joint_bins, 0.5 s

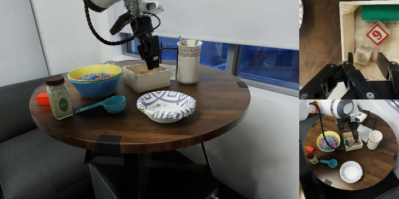R joints -6 27 15 -95 -32 113 41, 655 -7 72, -3 -39 -92, 31 87 -37, 44. Camera 152 -479 258, 65 64 -42, 69 -72 -3

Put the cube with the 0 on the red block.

129 128 127 128 128 128 129 129
